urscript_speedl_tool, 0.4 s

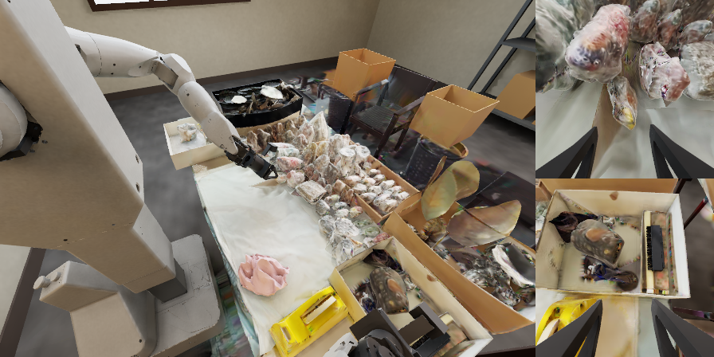R 249 529 69, 59 75 31, 46 0 -89, 49. L 16 643 650, 61 76 25, 55 -17 -82, 52. Camera 721, 0 72 69, 100 0 0

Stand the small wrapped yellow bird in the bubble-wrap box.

speedl(in_tool([0.000, 0.000, 0.000, 0.00, 0.00, 0.00]), a=5) # right
rq_move(116) # right
speedl(in_tool([0.001, -0.005, 0.069, 0.01, -0.01, 0.00]), a=5) # left
rq_move(107) # left
